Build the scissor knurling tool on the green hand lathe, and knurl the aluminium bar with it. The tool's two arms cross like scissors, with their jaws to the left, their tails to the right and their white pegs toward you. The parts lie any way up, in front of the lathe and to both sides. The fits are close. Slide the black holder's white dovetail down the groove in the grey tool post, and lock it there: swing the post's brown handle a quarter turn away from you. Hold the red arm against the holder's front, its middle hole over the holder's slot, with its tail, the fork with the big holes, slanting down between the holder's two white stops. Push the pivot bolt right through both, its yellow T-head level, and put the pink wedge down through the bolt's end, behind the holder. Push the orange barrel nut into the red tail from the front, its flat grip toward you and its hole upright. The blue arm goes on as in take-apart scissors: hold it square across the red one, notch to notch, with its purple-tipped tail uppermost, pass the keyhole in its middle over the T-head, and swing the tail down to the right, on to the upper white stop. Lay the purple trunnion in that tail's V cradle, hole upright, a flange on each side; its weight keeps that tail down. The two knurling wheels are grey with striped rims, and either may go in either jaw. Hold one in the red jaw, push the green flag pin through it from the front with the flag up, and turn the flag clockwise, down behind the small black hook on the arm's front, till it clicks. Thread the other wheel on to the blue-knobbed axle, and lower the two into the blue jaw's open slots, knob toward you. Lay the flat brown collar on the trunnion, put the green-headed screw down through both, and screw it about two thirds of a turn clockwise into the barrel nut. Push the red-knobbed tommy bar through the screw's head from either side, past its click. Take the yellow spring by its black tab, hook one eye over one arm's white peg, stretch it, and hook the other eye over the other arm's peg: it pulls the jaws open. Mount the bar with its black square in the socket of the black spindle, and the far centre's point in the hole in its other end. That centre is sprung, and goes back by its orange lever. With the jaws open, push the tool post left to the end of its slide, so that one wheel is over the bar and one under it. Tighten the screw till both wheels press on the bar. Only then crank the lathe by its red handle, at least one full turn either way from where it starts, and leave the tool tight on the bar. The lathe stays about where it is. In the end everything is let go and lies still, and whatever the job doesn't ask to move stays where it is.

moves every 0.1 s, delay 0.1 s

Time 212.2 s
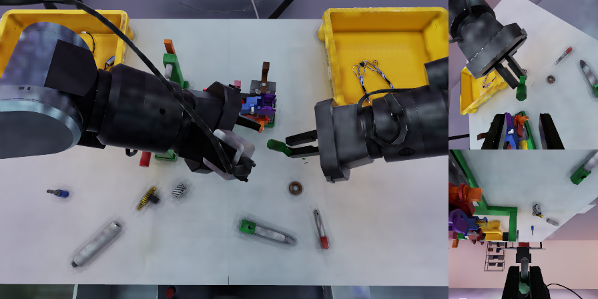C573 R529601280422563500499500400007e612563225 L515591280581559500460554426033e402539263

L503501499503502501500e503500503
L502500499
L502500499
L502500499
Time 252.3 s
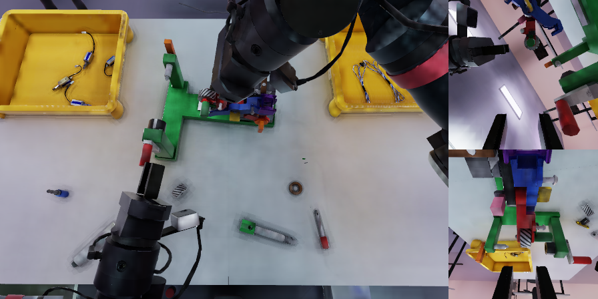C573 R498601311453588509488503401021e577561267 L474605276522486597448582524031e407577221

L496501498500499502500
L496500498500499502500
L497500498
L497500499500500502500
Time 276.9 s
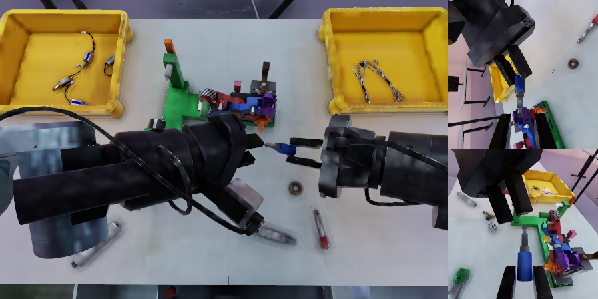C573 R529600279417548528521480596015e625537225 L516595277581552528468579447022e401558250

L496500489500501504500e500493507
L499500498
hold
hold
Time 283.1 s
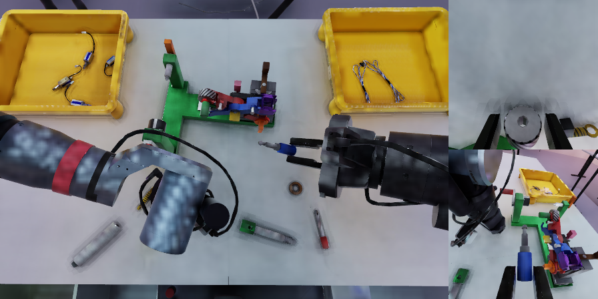C573 R529600279417548528521480596015e625537225 L476652269483597519426500432035e430561269

L499499499500500500465
L500499499500500500465
L500500499500500500465
hold
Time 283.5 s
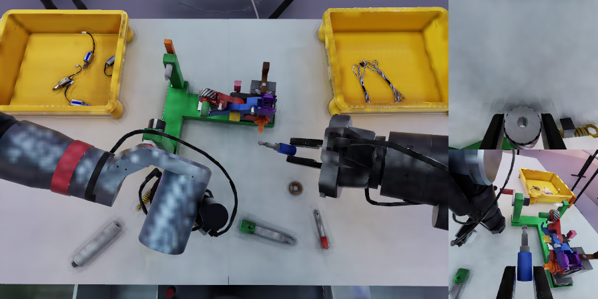C573 R529600279417548528521480596015e625537225 L476651269483597519427500432035e429561269

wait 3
L494497493498500501490e494500498
L478489474492500503490e480499493
L461479455487499506490e465498486
L453472448485500507490e459496482
L458471453486501505490e462494481
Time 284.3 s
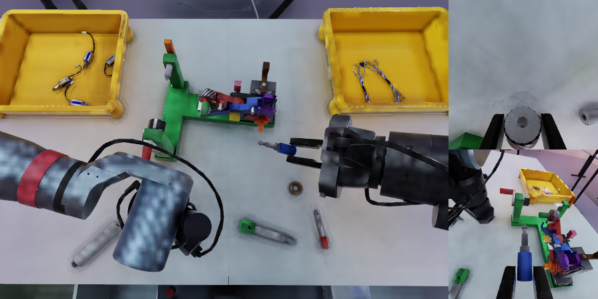C573 R529600279417548528521480596015e625537225 L465645256477597506427487433035e421561265

L471479470491501503490e474494487
L488491488497500501490e490497494
L497498498
hold
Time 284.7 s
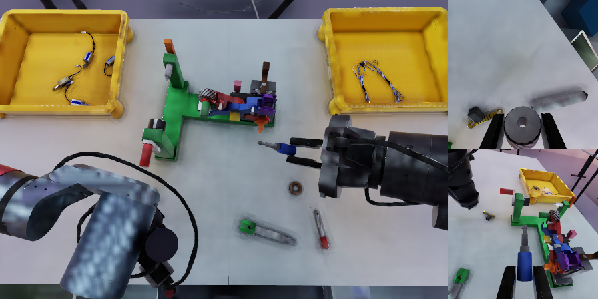C573 R529600279417548528521480596015e625537225 L455638245473596496427477436036e412559261

hold
hold
L497499505e498496501
L488497516502500500490e489486502
L477494530504499499490e478472502
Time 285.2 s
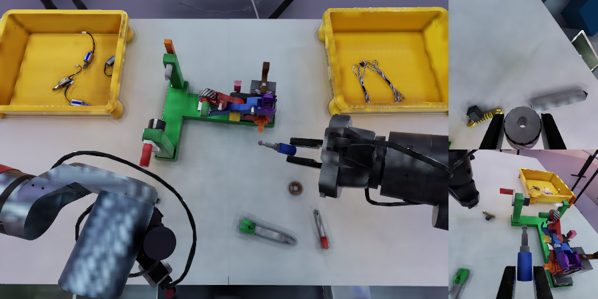C573 R529600279417548528521480596016e625537225 L454638246473596496427477436036e410557260

L468489541506499498490e469459499
L462483548508499497490e466450494
L460476550510498496490e466447488
L461472548511498496490e470448482
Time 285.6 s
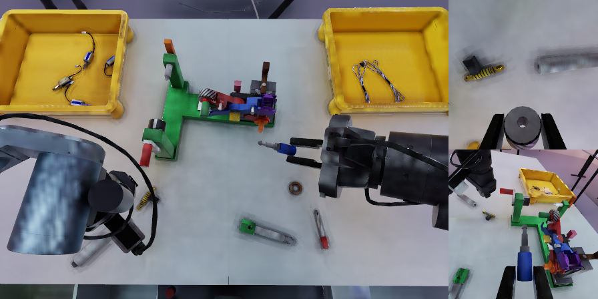C573 R529600279417548528521480596016e625537225 L439631266479598507426489433035e398539258

L467471542510499497490e476455480
L474475532509500498490e484466482
L485483520506500498490e490479488
L494493507e496492495
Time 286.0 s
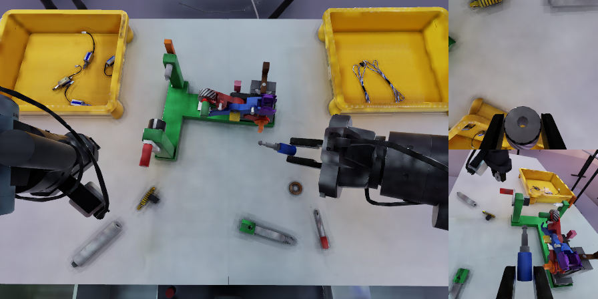C573 R529600279417548528521480596016e625537225 L429622279483597518426500432036e390524252

L499498502
hold
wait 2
R497499501499502502490e499502500
R488498504496506506490e497510502
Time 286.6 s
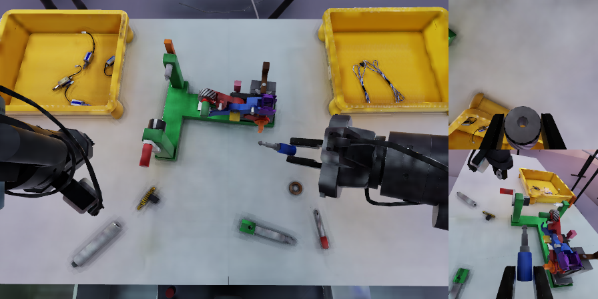C573 R529600279417548529522480596016e625538225 L428621279483597518426500432036e389523251

R476496507493511511490e493520505
R466494509490514516490e489528508
R458492507487516519490e485533512
R454491505484517521490e481534515
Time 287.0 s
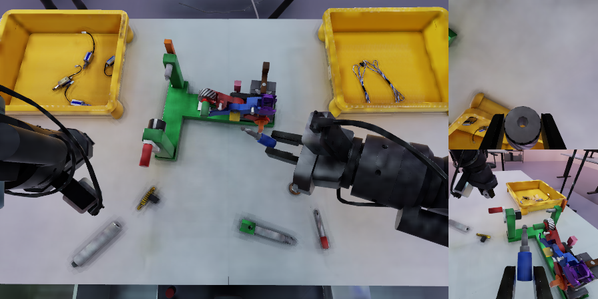C573 R518599282416537539541498591016e621546227 L429621279483597518426500432036e389523251

R451489500482514522490e477534517
R453488495483512521490e475531519
R457489492484509518490e475526519
R463491489486506515490e477521517
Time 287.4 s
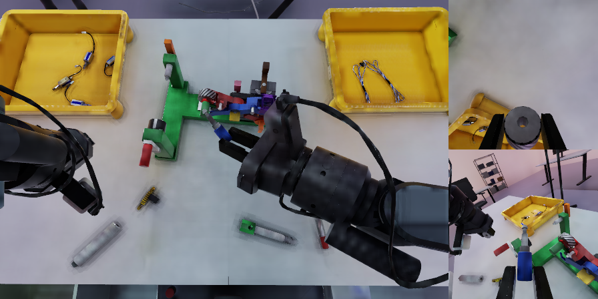C573 R500595282417523550555536575016e613559234 L429621279483597518426500432036e389523251

R472492490489505511490e481515513
R483495492494502507490e488509508
R492497496497500503490e495503503
hold
